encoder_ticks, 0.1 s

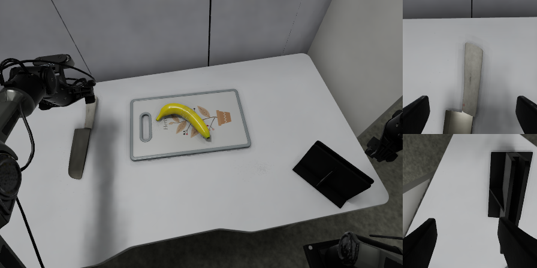R joints -30 69 -52 -2 63 116, 208 -422 195, 16 -17 -97, -53 82 -23, 59. L joints 0 119 -93 5 41 -2, 517 298 122, 47 0 -88, 1 -100 1, 89. Camera 14 22 700, 49 -9 -87, -17 -98 0
1702,2830,1452,2021,2770,3373,59,2051,3405,986,2101,2511,2025,89

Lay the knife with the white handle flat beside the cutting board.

1702,2830,1452,2021,2770,3373,60,2047,3361,1037,2114,2475,2019,90
